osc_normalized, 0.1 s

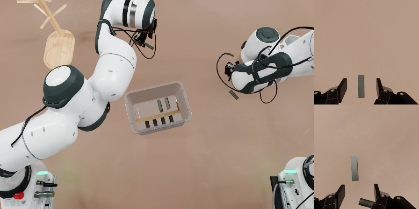R 392 -314 31, 1 -1 -100, -59 -81 1, 55. L 614 77 30, 0 -1 -100, 80 -60 1, 56. Camera -93 20 1037, 36 1 -93, -1 -100 -1

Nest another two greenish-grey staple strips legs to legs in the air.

[0.003, -0.004, -0.010, -0.002, 0.003, -0.005, -0.27, 0.000, 0.000, 0.000, 0.000, 0.000, 0.000, -0.25]
